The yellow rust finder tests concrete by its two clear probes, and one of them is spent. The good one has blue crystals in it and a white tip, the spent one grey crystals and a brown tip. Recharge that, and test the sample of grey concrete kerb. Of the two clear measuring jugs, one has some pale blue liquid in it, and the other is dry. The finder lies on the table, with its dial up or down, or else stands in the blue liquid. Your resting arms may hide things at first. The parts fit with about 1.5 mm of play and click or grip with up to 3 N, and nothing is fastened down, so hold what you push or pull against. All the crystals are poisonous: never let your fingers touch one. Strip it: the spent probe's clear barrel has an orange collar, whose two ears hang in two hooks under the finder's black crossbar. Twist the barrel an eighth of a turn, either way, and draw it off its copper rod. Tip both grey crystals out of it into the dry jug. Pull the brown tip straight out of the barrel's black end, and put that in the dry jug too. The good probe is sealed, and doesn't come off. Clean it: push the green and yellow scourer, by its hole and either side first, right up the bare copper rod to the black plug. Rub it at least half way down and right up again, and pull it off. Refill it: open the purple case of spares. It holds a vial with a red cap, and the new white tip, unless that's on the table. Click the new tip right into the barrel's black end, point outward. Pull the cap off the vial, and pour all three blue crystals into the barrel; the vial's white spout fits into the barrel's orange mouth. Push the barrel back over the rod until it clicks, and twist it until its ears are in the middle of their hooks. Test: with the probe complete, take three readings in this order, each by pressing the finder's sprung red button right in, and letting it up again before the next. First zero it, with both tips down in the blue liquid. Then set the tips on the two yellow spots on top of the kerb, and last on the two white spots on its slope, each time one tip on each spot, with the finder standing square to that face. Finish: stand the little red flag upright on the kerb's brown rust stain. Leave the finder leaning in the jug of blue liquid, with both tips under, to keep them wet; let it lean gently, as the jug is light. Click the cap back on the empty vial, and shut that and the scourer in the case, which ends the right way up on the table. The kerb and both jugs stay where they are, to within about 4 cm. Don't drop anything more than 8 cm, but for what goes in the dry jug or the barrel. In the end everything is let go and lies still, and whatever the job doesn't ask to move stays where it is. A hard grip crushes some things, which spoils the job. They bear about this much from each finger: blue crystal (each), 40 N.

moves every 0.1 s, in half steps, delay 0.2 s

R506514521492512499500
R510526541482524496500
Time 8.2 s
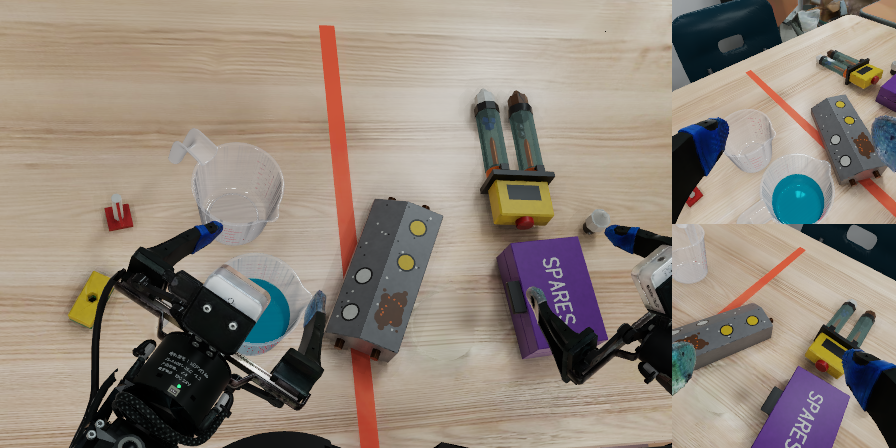C566 R587672314448541575578487561092e620636225 L517661307549522584585506448092e486634211

R509528553480528498500
R507528551482528498500
R507532549480528498500
R506534547480528500500
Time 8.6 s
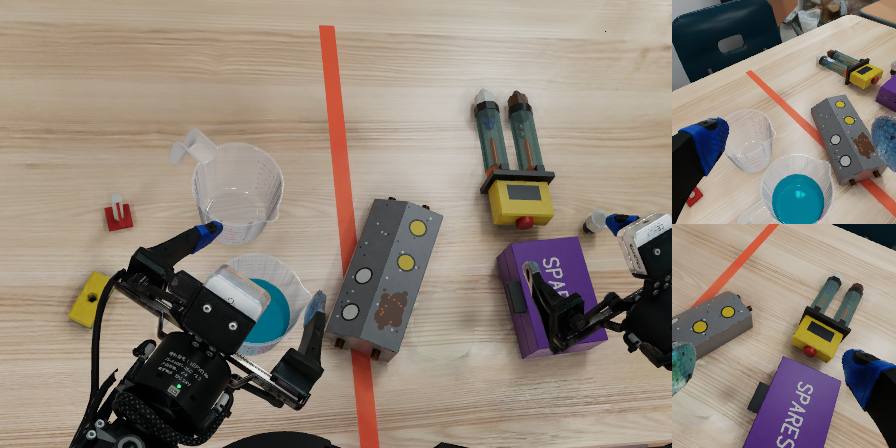C566 R590678323465553577588491546092e617642231 L517661307549522584585506448092e486634211

R508540547480528500500
R508546545480528500500
R508552543480526500500
R507550537482524500500
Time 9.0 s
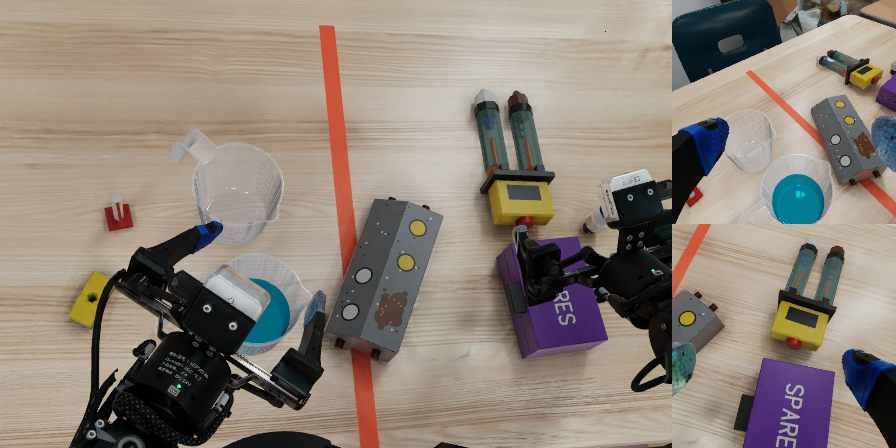C566 R593686332482565574596496527092e611649240 L517661307549522584585506448092e486634211

R504540526486518499500
R502534520490512499500
R502530518492510501500
R502526516492508501500
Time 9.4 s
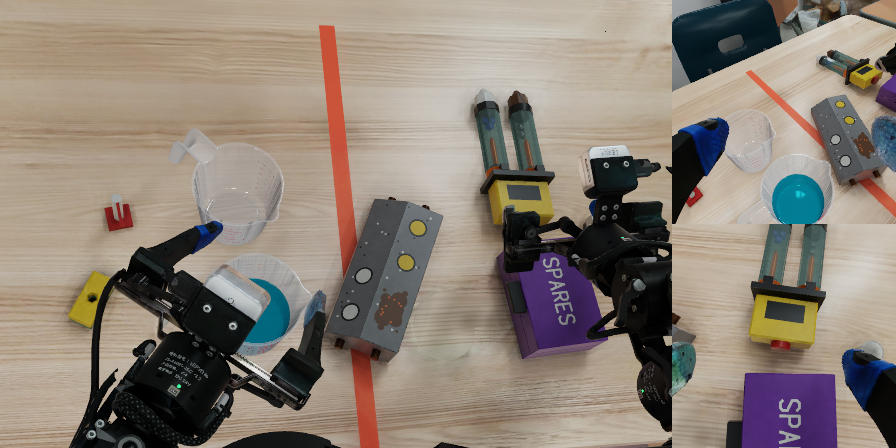C566 R594695338492572569599498514092e605653249 L517661307549522584585506448092e486634211

R499520514494506499500
R499516510496504500500
R497514508498504500500
R499512510498504500500
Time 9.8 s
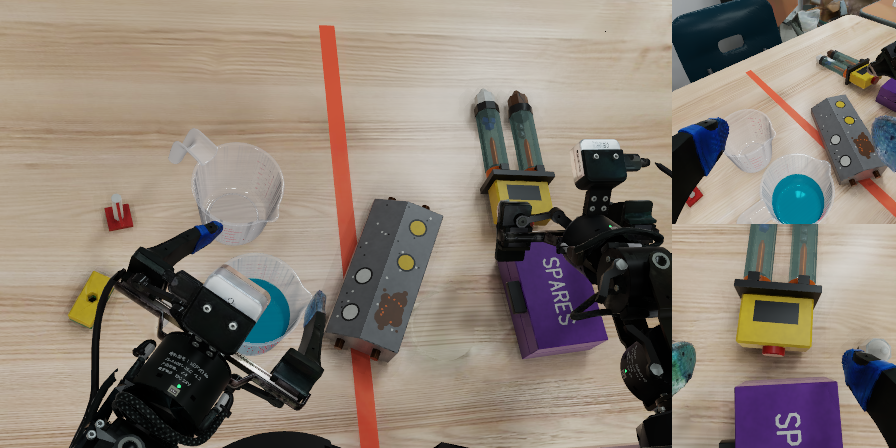C566 R595700340495576565600499508092e603654253 L517661307549522584585506448092e486634211

R497510512498504500500
R499508512498504500500
R497506508
R497502506
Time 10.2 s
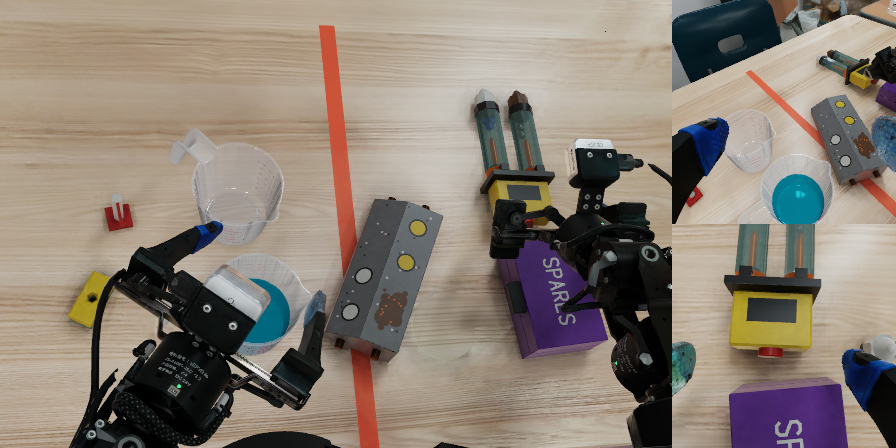C566 R596703341498577563600499505092e602654255 L517661307549522584585506448092e486634211

R497498506
R495496506
R495496506
R495496506
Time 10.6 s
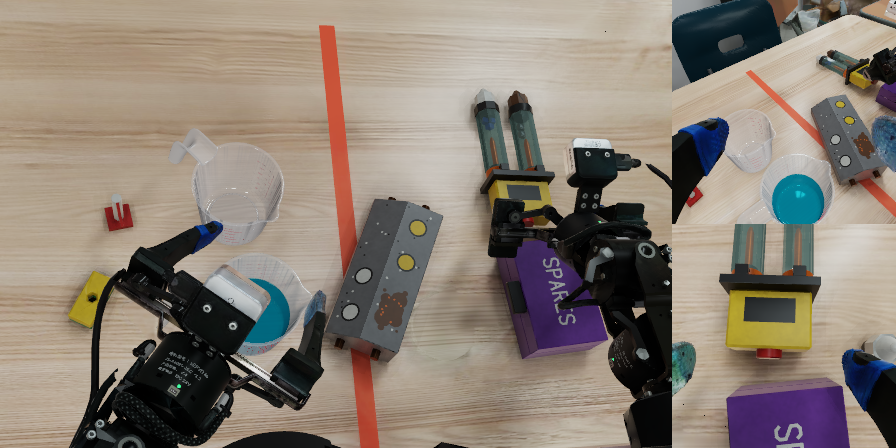C566 R596703341498578563600499504092e602654255 L517661307549522584585506448092e486634211

R498496504
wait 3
R497516512
R496530520
R496534518
